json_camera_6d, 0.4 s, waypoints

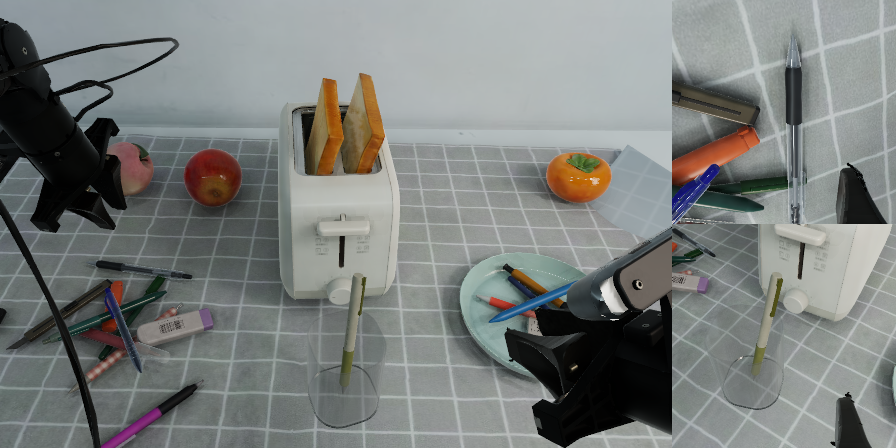R 147 81 407, -46 -8 88, 84 -37 41, 27. L -267 -15 658, 15 58 80, 24 -81 54, 22. Camera 525, 3 -74 -67
{"right": {"position": [0.147, 0.081, 0.407], "rotation": [-0.291, -0.927, -0.237, 0.837, -0.366, 0.406], "gripper": 0.027}, "left": {"position": [-0.267, -0.015, 0.658], "rotation": [-0.959, -0.112, 0.261, 0.240, -0.809, 0.536], "gripper": 0.022}}

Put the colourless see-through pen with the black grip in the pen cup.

{"right": {"position": [0.147, 0.081, 0.407], "rotation": [-0.290, -0.927, -0.236, 0.837, -0.366, 0.407], "gripper": 0.028}, "left": {"position": [-0.272, -0.017, 0.655], "rotation": [-0.962, -0.102, 0.253, 0.228, -0.810, 0.540], "gripper": 0.022}}
